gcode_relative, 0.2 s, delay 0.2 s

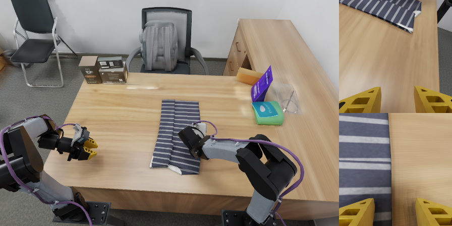R 330 -156 22, 60 -23 -76, -10 -97 22, 37. L 219 309 120, 8 -85 -52, -94 -24 24, 29. Camera -72 -22 818, 58 3 -81, 6 -100 0

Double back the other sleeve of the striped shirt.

T1 G91 G1 X0.5 Y-0.2 Z0.3 A0.1 B-0.1 C-0.2 S37.0
T2 G91 G1 X0.0 Y0.0 Z0.0 A0.0 B0.0 C0.0 S29.9
